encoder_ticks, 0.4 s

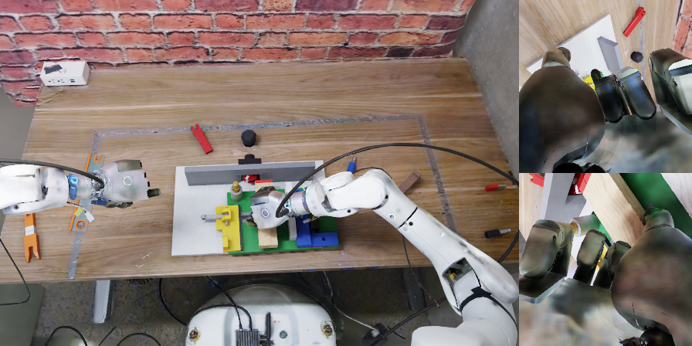R joints -25 -46 -44 -111 -86 55 4, 463 -21 68, 26 1 -97, 1 -100 -1, 45, tips 39 -134 242, 40 -192 243, 32 -140 150, 53 -143 142, 67 -149 120. L joints 53 80 -2 -106 55 -61 1, 456 286 206, 25 5 -97, 42 -91 6, 40, tips -9 141 240, -8 192 238, 4 149 142, 22 154 132, 41 162 118. Camera 0 22 1123, 48 -2 -88, -5 -100 0
1767,1530,1549,788,1070,2670,2096,45,39,-134,242,40,-192,243,32,-140,150,53,-143,142,67,-149,120,2648,2954,2023,846,2673,1350,2058,40,-9,141,240,-8,192,238,4,149,142,22,154,132,41,162,118

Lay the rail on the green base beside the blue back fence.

1764,1531,1542,795,1052,2663,2083,0,39,-134,242,40,-192,243,32,-140,150,53,-143,142,67,-149,120,2648,2954,2023,846,2673,1350,2058,43,-9,142,239,-8,191,237,4,149,142,22,153,132,41,162,118
